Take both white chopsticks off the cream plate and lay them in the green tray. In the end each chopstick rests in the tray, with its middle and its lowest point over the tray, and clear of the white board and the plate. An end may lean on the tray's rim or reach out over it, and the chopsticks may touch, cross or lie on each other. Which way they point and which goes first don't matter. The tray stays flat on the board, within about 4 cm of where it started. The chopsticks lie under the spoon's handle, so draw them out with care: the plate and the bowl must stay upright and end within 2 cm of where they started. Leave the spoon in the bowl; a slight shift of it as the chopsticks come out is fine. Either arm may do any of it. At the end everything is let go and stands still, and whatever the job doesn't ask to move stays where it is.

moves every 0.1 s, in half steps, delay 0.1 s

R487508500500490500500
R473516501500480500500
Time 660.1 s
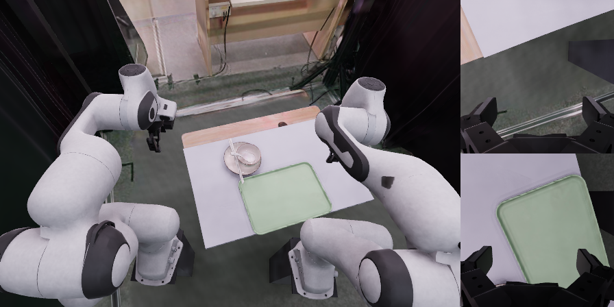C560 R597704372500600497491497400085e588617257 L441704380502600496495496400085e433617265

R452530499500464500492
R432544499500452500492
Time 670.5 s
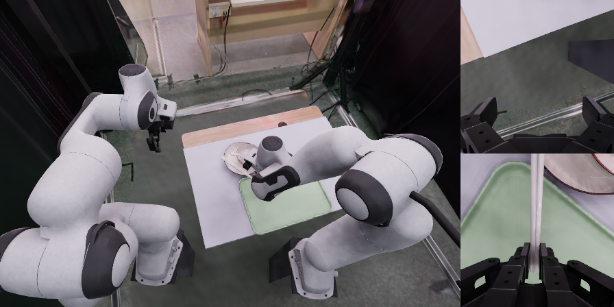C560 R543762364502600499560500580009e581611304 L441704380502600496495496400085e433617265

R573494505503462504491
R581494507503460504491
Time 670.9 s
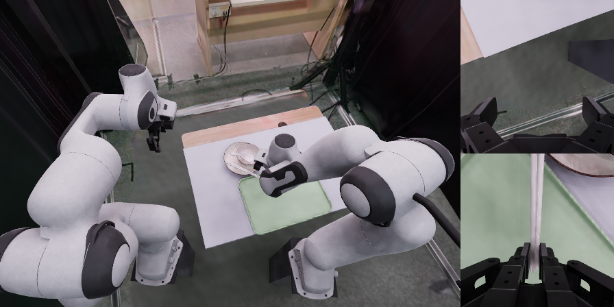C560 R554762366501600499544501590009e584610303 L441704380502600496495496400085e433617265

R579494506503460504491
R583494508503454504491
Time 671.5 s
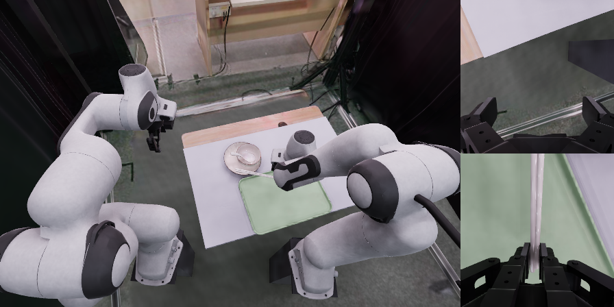C560 R569761370501600498520501598009e589610302 L441704380502600496495496400085e433617265

R565512502503464504491
R557522500504468502491
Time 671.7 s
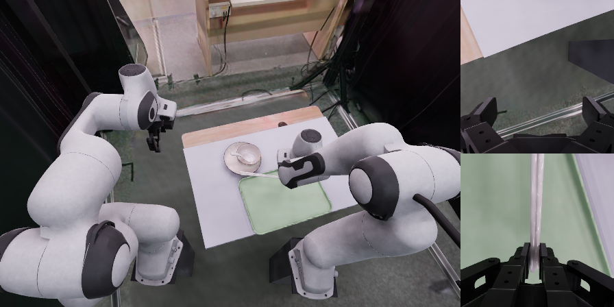C560 R575761371501600498511502599009e590610302 L441704380502600496495496400085e433617265

R553532500504470502491
R547536500502474501491
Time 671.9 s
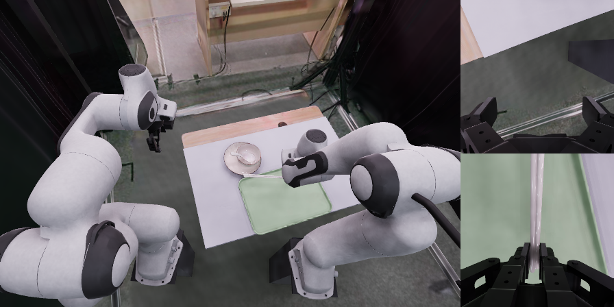C560 R580762372500600499502501600009e591610303 L441704380502600496495496400085e433617265

R538540498500480500491
R529538498500486500491
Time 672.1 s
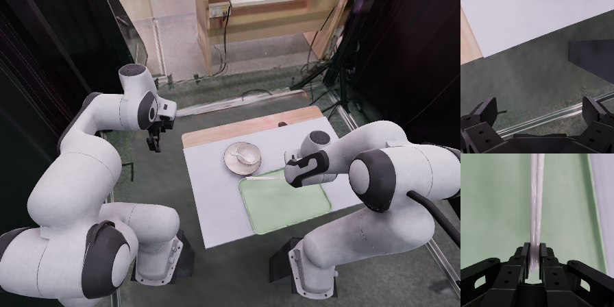C560 R583764372500600500497500600009e591610305 L441704380502600496495496400085e433617265

R522536499499490502491
R520532500499492502491
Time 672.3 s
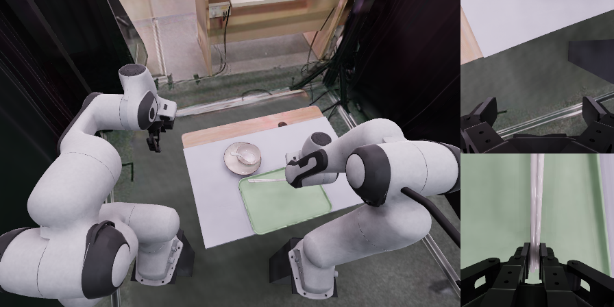C560 R585766372500600500494500600009e590611308 L441704380502600496495496400085e433617265

R518530504500492500491
R515526505500492500491
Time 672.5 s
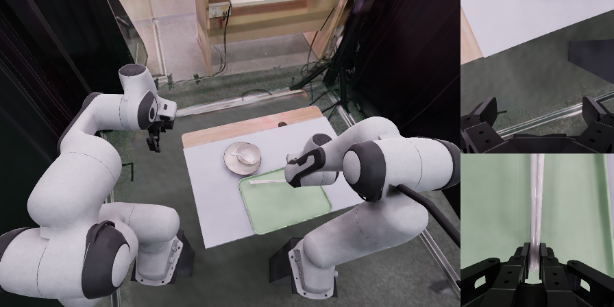C560 R586768372500600499493501600009e589611311 L441704380502600496495496400085e433617265

R514526507500494500491
R514524507500494500491
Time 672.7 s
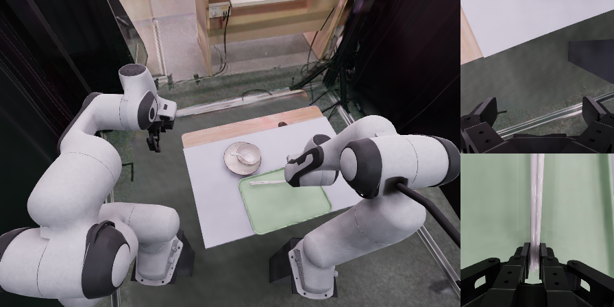C560 R587769372500600499492501600009e589612313 L441704380502600496495496400085e433617265

R511520505
R507514503
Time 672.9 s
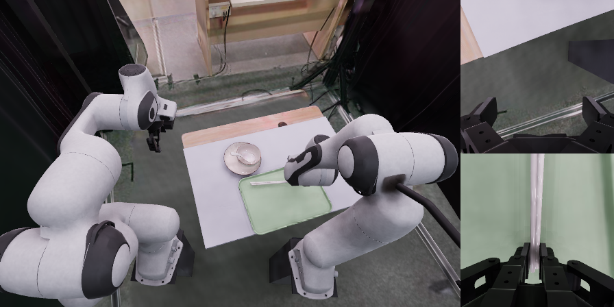C560 R588770372499600499491501600009e588613314 L441704380502600496495496400085e433617265

R505510503
R504508502
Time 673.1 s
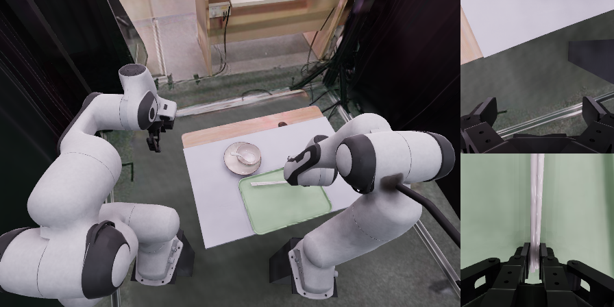C560 R588771372500600499491501600009e588613315 L441704380502600496495496400085e433617265

R503506504
R503506504
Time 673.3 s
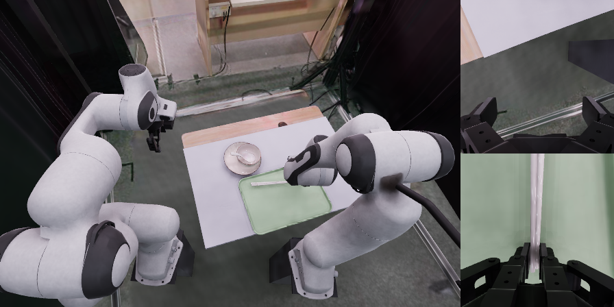C560 R588771372500600499491501600009e588613315 L441704380502600496495496400085e433617265

R504506502
R502506501
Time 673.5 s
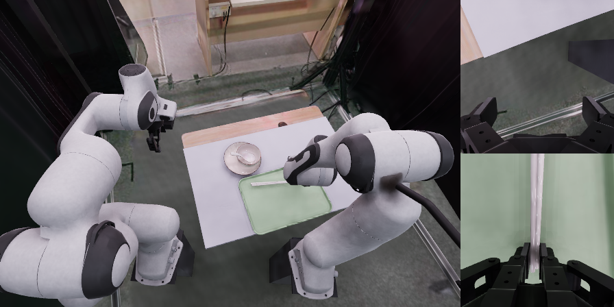C560 R588771373500600499490501599009e587613316 L441704380502600496495496400085e433617265

R502504501
hold
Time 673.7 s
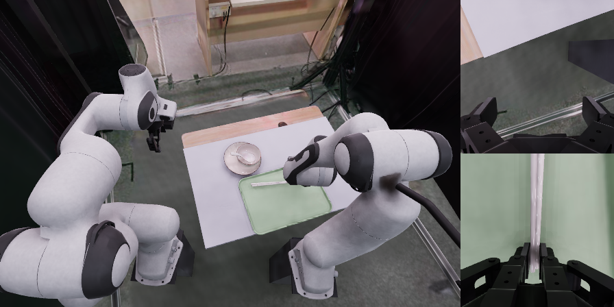C560 R588772373500600499489501599009e587613316 L441704380502600496495496400085e433617265

hold
hold
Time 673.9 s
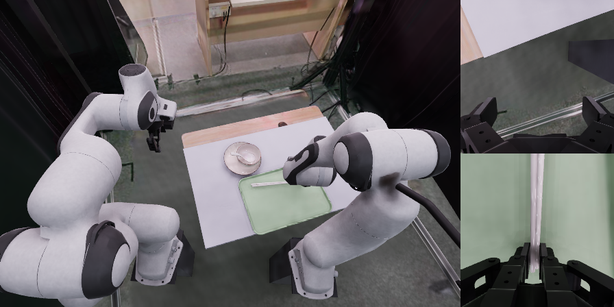C560 R588772373500600499489501599009e587613317 L441704380502600496495496400085e433617265

hold
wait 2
R499498497502500501540
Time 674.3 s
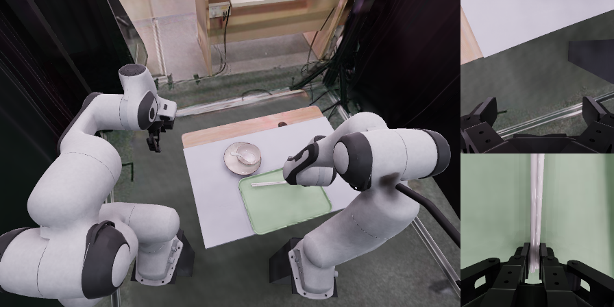C560 R588772373500600499489501599009e587613317 L441704380502600496495496400085e433617265

R499496497502500501540
R499478497500500500540
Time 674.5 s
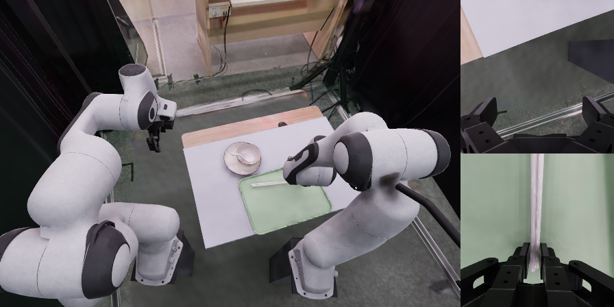C560 R588772373500600500489500599016e587613317 L441704380502600496495496400085e433617265

R499458497500500500540
R504412495500502500540
